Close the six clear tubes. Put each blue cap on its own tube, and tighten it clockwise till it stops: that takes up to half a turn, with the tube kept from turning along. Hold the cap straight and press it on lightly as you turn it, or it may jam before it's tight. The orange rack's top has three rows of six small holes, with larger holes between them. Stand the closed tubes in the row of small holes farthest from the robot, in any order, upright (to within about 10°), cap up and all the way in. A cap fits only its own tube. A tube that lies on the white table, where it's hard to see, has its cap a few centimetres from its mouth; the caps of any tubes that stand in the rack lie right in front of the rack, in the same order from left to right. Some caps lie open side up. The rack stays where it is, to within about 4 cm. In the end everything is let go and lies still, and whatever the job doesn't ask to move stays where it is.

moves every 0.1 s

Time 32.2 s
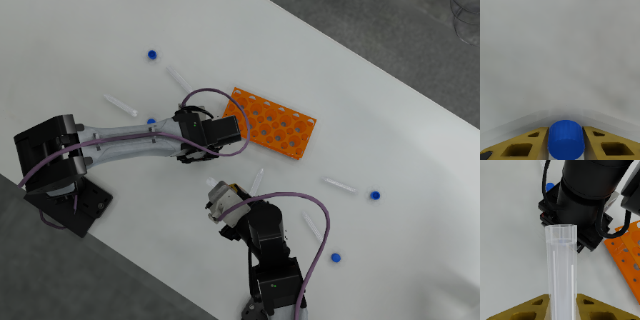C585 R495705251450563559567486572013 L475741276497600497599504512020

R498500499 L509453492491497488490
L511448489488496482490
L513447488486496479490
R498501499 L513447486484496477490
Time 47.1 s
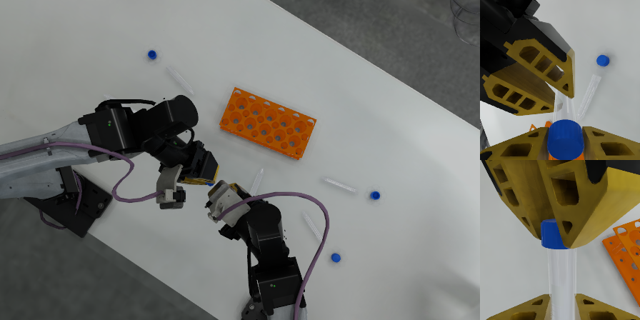C585 R495705252451563560568485572013 L487695256562564455425566491020

R499500498 L498492497509512489490
R499501497 L498493496507509491490
R500501498 L498493496505507492490
R500501498 L499493496504506493490
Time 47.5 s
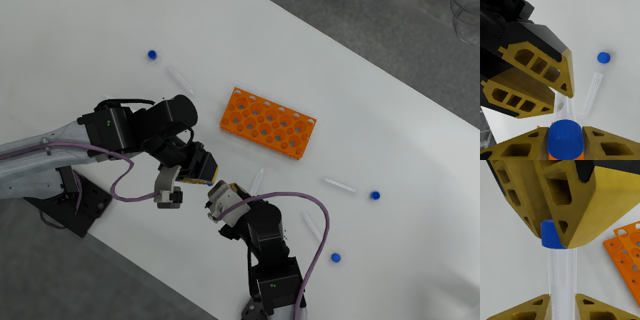C585 R494705252450563560568485572013 L487695256562564455427568498020

R500501498 L499493497504506493490
R500501498 L499493497504506493490
R500501498 L499493497504506493490
R500501498 L499493497504506493490
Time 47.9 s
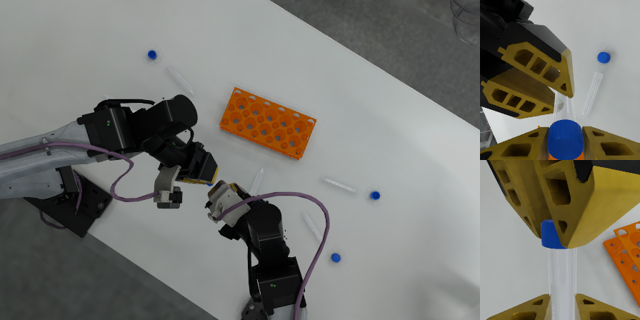C585 R494705252450563560568485572013 L487695256562564455427569499020

R500501498 L499493497503506493490
R500501498 L499493497503506493490
R500501498 L499493496503506493490
R500501498 L499493496503506493490
R500501498 L499493495498510494508
R501501498 L499493495494515494500
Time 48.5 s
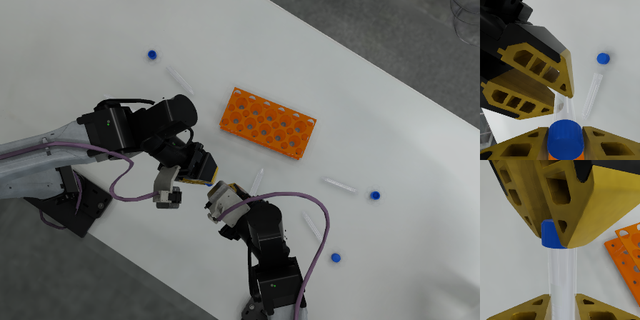C585 R494705251449563559567486573013 L487695256561564453427569500021

R501502499 L500493493494515494500
R501503498 L500495493495512494508
R500503498 L498495493497508494500
R500502499 L499494494498506494500
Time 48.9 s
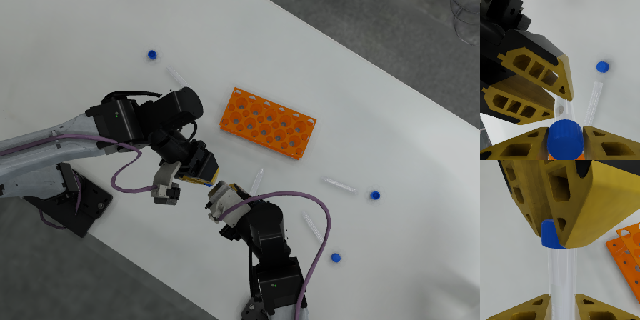C585 R494705251448563558567487573013 L487695256557562446428569503021

R501502500 L500494495498506495500
R501502500 L500494495499505495500
R502502500 L501494496499505495500
R502502501500502497490 L501494496498504495500
